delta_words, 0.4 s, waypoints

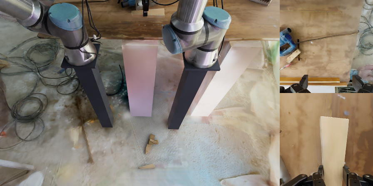R 26 548 890, 0 100 0, 5 0 -100, 41. L -339 201 1000, 1 89 45, -100 0 3, 88. Camera 607, 0 84 55, 100 0 0

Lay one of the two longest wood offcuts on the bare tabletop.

R down 13 away 2 tipaway 0 close 40
